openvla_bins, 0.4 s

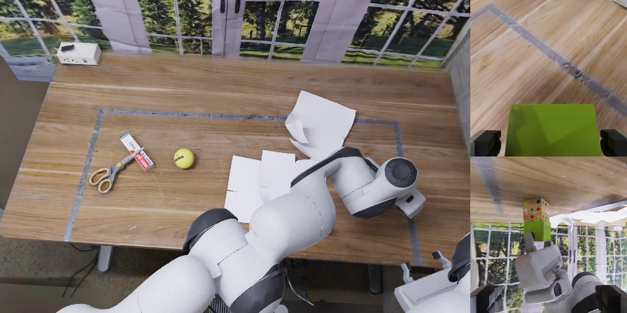R 481 271 968, -32 -85 41, -95 29 -15, 76. L 439 99 1099, 26 22 94, 63 70 -34, 78. Camera 1128, 0 -44 -90

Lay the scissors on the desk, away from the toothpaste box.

128 128 128 128 128 128 254 128 128 128 128 128 127 255
